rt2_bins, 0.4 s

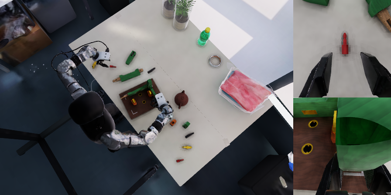R 347 -58 30, 14 79 -60, 98 -18 -1, 26. L 240 314 54, 38 -39 -84, -73 -68 -1, 43. Camera 107 -282 1257, 15 21 -97, 79 -61 -1

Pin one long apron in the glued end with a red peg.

0 128 128 128 128 128 128 255 127 127 129 128 129 127 121
